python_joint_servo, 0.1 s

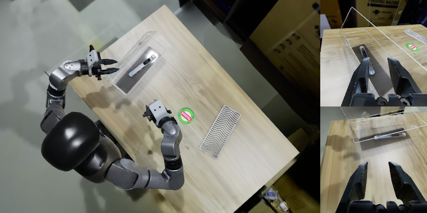R joints -30 -52 0 -38 47 66 41, 252 -65 135, 32 77 -55, 92 -39 -1, 34. L joints -18 39 28 -37 -41 75 -38, 299 139 151, 69 -63 -35, -62 -77 15, 29. Camera 148 -177 1027, 13 9 -99, 57 -82 0
right.servo_j([-0.527, -0.911, 0.004, -0.662, 0.812, 1.153, 0.709])
right.gripper.move(0.034)
left.servo_j([-0.321, 0.675, 0.490, -0.652, -0.709, 1.303, -0.657])
left.gripper.move(0.029)

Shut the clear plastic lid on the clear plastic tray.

right.gripper.move(0.035)
left.servo_j([-0.285, 0.616, 0.387, -0.683, -0.696, 1.258, -0.575])
left.gripper.move(0.028)
